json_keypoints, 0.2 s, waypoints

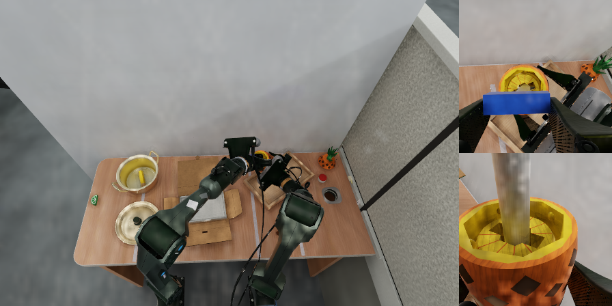R 435 -193 103, 83 45 -34, 56 -62 55, 82. L 383 -134 211, 60 -41 -69, -22 -91 35, 56. Camera -122 -37 1001, 56 -2 -83, -3 -100 0
{"right": {"points": [335.3, -246.4, 143.6, 406.4, -161.5, 75.0, 463.1, -224.5, 131.1]}, "left": {"points": [310.5, -85.0, 293.0, 374.6, -168.5, 224.0, 391.0, -99.4, 197.3]}}

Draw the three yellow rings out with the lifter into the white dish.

{"right": {"points": [335.2, -246.4, 143.4, 412.5, -168.2, 80.9, 457.0, -217.7, 125.2]}, "left": {"points": [311.5, -75.5, 293.6, 370.2, -157.7, 222.1, 394.2, -104.7, 206.3]}}
